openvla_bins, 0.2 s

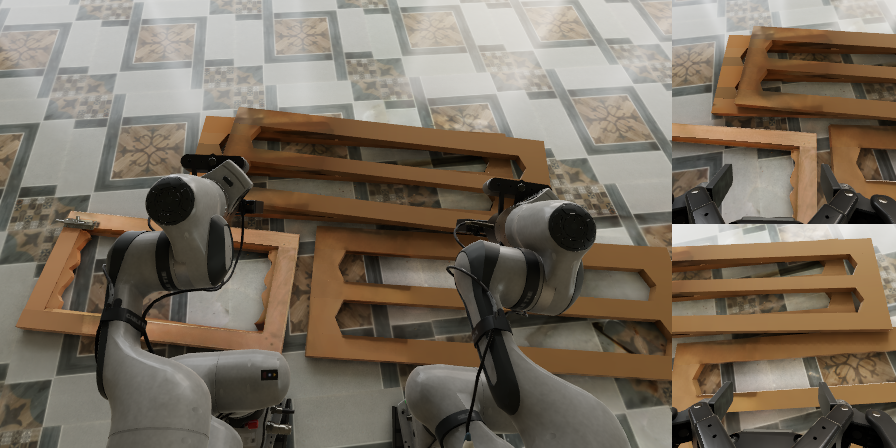R 337 15 918, 1 3 100, 99 15 -1, 89. L -232 -39 909, 0 -2 100, 100 4 0, 89. Camera 1187, 2 -48 -88

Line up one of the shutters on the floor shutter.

127 120 148 124 132 145 255 139 120 149 124 124 112 255
